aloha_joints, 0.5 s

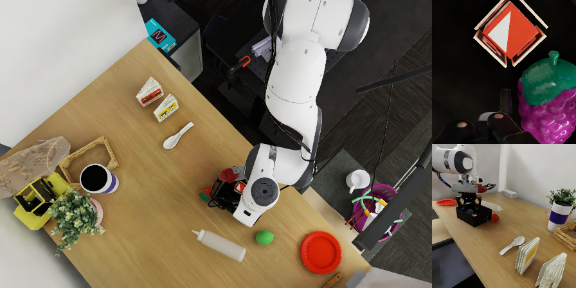R joints 20 28 8 -120 -6 149 -25, 511 275 242, 0 0 -100, -83 56 0, 57. Camera 649 244 1474, -15 -15 -98, -71 70 0
[0.355, 0.488, 0.135, -2.101, -0.113, 2.593, -0.432, 0.65]

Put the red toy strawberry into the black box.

[0.353, 0.475, 0.135, -2.108, -0.113, 2.579, -0.436, 0.65]
